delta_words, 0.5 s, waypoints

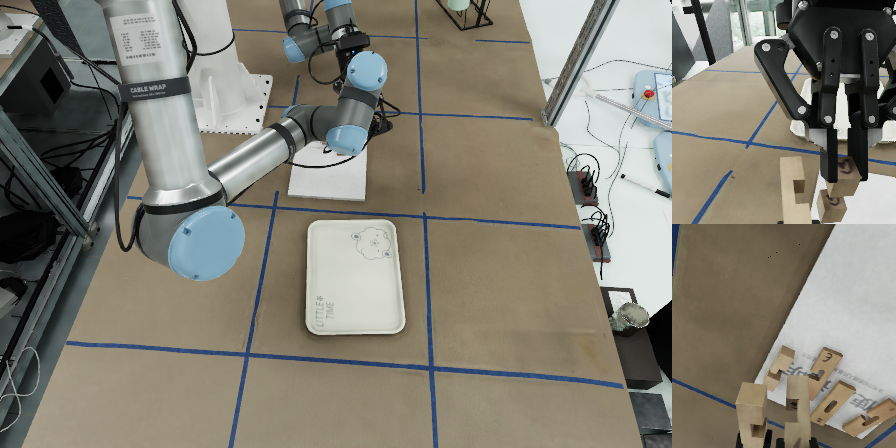R 47 830 926, -5 84 54, -93 15 -33, 20. L 73 857 975, 23 50 -83, -97 8 -22, 20. Camera 998, 0 82 57, 100 0 0

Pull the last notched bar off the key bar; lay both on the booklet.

R left 41 down 36 tipaway 1 ccw 33 tipright 29 close 20 L left 21 down 81 away 84 tipaway 10 cw 16 tipleft 5 close 20
